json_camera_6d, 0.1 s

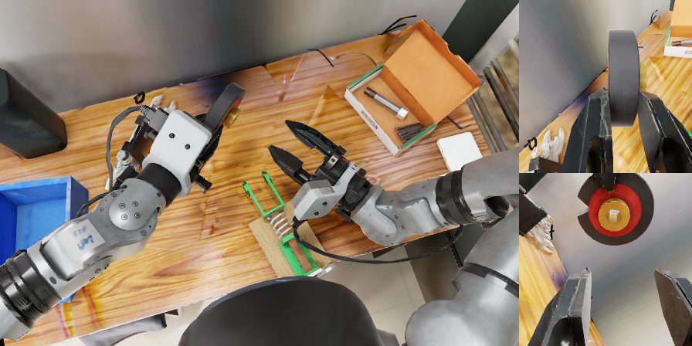R 33 -46 584, -78 -61 13, 41 -65 -63, 45. L -64 -62 553, 45 -66 60, 82 57 2, 19. Camera 698, 0 -31 -95
{"right": {"position": [0.033, -0.046, 0.584], "rotation": [-0.472, 0.443, -0.762, 0.412, -0.653, -0.635], "gripper": 0.045}, "left": {"position": [-0.064, -0.062, 0.553], "rotation": [0.357, -0.479, -0.802, 0.818, 0.574, 0.021], "gripper": 0.019}}

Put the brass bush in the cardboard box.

{"right": {"position": [0.024, -0.044, 0.577], "rotation": [-0.440, 0.479, -0.760, 0.411, -0.645, -0.644], "gripper": 0.045}, "left": {"position": [-0.064, -0.062, 0.553], "rotation": [0.356, -0.480, -0.802, 0.819, 0.574, 0.020], "gripper": 0.000}}
